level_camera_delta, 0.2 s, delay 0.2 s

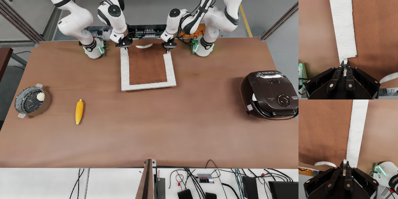R -200 844 746, 0 99 16, -98 3 -20, 12. L 154 948 799, 0 100 0, -100 0 3, 12. Camera 1052, -1 94 33, 100 1 0

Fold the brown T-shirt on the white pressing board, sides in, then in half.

R561446501503508504488 L500500500500500500488
